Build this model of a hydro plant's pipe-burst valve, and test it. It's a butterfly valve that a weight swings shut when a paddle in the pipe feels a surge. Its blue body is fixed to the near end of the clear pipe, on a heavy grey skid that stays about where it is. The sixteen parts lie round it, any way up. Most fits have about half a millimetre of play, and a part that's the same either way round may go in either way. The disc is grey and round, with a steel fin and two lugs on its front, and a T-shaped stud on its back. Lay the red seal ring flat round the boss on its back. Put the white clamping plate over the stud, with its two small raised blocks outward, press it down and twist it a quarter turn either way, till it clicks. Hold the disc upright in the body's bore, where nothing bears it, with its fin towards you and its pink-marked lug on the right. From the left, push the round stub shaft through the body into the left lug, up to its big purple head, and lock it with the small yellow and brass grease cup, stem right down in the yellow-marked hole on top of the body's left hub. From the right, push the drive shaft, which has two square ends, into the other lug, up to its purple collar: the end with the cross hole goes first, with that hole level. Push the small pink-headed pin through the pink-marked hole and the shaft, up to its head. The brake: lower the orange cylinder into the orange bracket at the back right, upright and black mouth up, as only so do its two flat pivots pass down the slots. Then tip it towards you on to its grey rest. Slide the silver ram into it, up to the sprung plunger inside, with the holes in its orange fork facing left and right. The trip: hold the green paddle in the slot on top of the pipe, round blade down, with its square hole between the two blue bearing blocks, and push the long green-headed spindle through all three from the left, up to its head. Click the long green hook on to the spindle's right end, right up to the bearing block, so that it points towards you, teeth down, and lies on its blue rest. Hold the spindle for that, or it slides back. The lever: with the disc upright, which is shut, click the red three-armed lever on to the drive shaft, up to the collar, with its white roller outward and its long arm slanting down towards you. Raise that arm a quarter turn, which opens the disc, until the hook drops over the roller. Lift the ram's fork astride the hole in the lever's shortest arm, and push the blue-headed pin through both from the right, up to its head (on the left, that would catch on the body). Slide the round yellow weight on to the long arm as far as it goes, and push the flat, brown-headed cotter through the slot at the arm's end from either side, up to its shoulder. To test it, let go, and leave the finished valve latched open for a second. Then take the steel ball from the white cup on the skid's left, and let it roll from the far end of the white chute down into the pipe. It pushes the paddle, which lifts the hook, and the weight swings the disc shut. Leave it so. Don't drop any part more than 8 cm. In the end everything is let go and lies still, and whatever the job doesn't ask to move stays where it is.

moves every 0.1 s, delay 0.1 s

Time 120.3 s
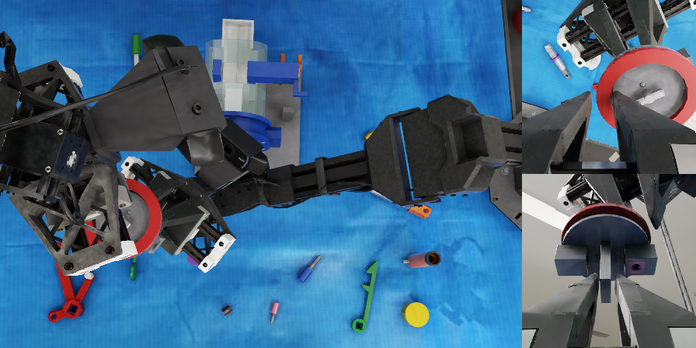C578 R477623264475406478423506563007 L473613271508600504537501407009

L499497500
L499498500
hold
hold
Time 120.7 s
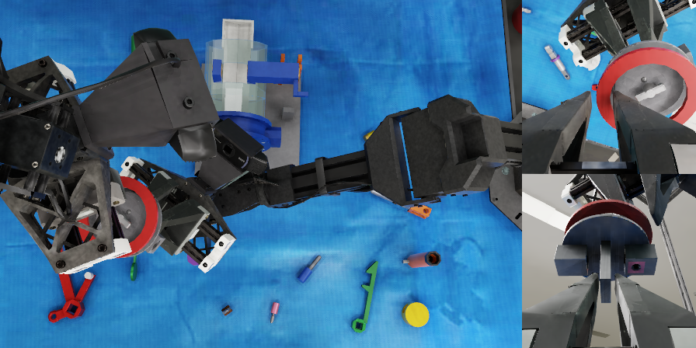C578 R477623264475406478423506563007 L473612271509599504537501407009

hold
L501497499
L501495499499501499492
L502497499
L502500499
L502501499
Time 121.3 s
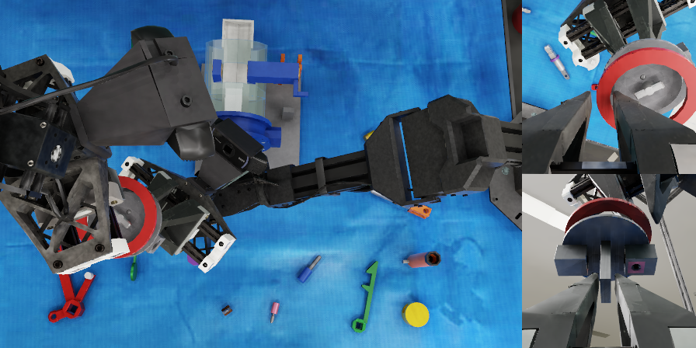C578 R477623264475406478423506563007 L473611271510599504537500407009

hold
hold
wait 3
L501501500504500501492
L501503499507499503492
